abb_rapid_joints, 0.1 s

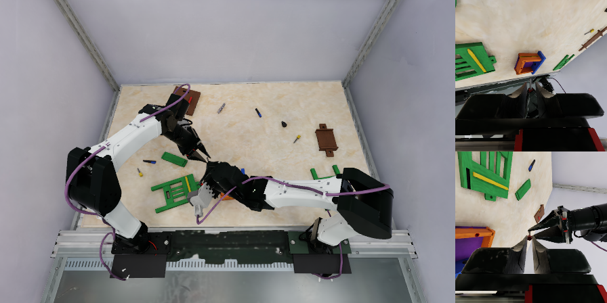R joints 68 88 46 11 14 -80, 229 65 148, 52 69 -50, 35 36 86, 10. L joints -23 98 77 -56 26 -55, 270 81 140, 0 -50 -87, 49 -75 44, 19. Camera -108 -19 862, 48 3 -88, 0 -100 -3
T_ROB_R: MoveAbsJ [68.3,87.6,45.7,11.5,13.6,-80.1], vmax, fine, tool0;
T_ROB_R: g_MoveTo 9.6;
T_ROB_L: MoveAbsJ [-23.4,97.9,76.7,-55.6,26.3,-55.4], vmax, fine, tool0;
T_ROB_L: g_MoveTo 18.7;

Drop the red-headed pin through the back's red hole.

T_ROB_R: g_MoveTo 0.0;
T_ROB_L: MoveAbsJ [-21.5,97.1,79.8,-60.8,26.7,-53.4], vmax, fine, tool0;
T_ROB_L: g_MoveTo 19.0;
